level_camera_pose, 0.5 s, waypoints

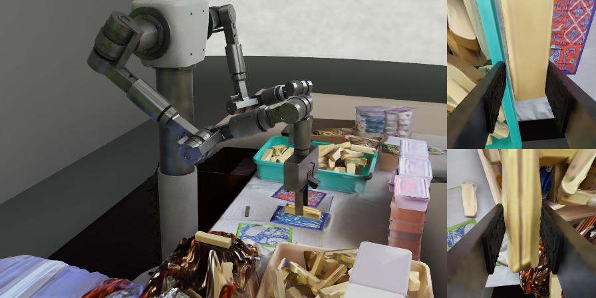R 230 668 1318, 5 100 -1, -48 2 -87, 27. L 316 765 1977, -5 100 2, -46 0 -89, 32. Base. Camera 910, 0 34 94, 100 0 0
R557667580505600499452502413027 L579691744495600502454500411032 B500500500

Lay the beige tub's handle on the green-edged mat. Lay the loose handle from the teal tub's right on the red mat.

R558667580505600499452502412000 L568710738494600503452500412000
